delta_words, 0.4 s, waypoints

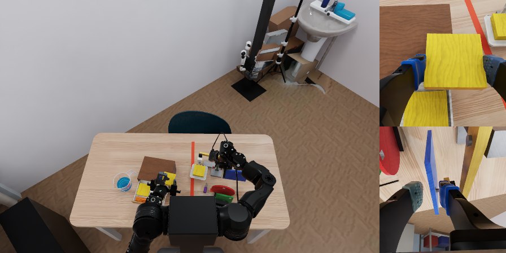R 181 1073 499, 22 97 3, 21 -8 97, 21. L -124 1124 447, 19 58 79, 97 0 -24, 63. Camera 1279, -1 82 57, 100 1 0

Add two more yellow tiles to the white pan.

R right 0 open 1 L right 135 down 46 away 49 tipaway 1 cw 3 tipright 1 close 13
